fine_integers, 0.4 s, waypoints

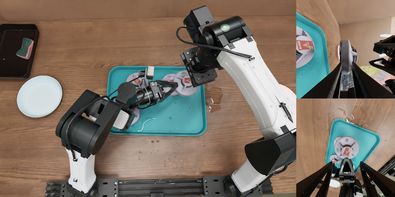R 349 -108 216, 10 8 -99, -95 -30 -12, 62. L 343 -60 130, 31 -95 -1, -11 -5 99, 23. Camera 63 35 809, 33 0 -94, -3 -100 -1
34875,-10832,21609,-24373,17747,-573,6222,34275,-5979,12987,15860,1523,3387,2252

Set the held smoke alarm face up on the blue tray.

34733,-11084,19883,-24442,17956,-581,6150,34251,-6101,13130,15833,1405,3363,0
